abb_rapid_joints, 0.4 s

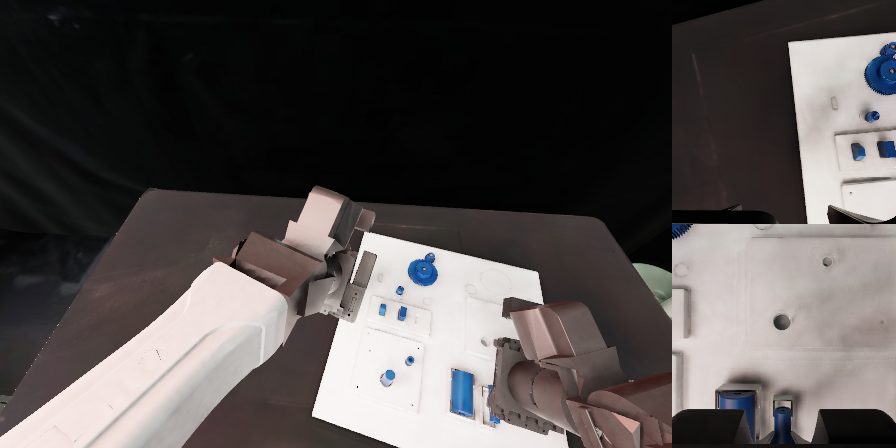R joints 14 82 52 -41 9 26, 260 -195 48, 34 -9 -94, -24 -97 0, 11. L joints -26 106 85 -38 -4 -5, 396 70 102, 51 -17 -84, -34 -94 -1, 74. Camera 192 55 550, 63 0 -78, 4 -100 2
T_ROB_R: MoveAbsJ [14.1,82.5,51.6,-41.0,9.4,26.4], vmax, fine, tool0;
T_ROB_R: g_MoveTo 11.2;
T_ROB_L: MoveAbsJ [-25.5,105.5,85.4,-37.6,-3.7,-4.7], vmax, fine, tool0;
T_ROB_L: g_MoveTo 74.0;

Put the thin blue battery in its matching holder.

T_ROB_R: MoveAbsJ [14.1,82.5,51.6,-41.0,9.6,26.5], vmax, fine, tool0;
T_ROB_R: g_MoveTo 0.0;
T_ROB_L: MoveAbsJ [-19.9,95.4,79.3,-39.9,-3.1,-4.9], vmax, fine, tool0;
